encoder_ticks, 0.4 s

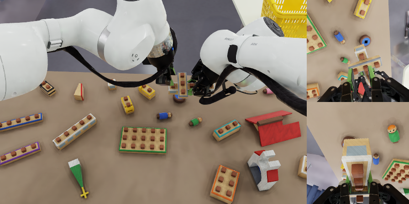R joints 13 12 6 -117 39 143 76, 603 -133 123, 17 48 -86, -98 -3 -22, 32. L joints -28 19 -12 -93 2 133 -119, 572 -61 201, 21 -25 -94, 96 -13 25, 31. Camera 12 -32 778, 62 3 -78, 4 -100 0
2196,2184,2118,718,2493,3680,2912,32,1730,2267,1912,984,2068,3558,694,31

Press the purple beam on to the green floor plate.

2212,2183,2132,698,2526,3738,2931,0,1723,2283,1919,997,2070,3568,664,31
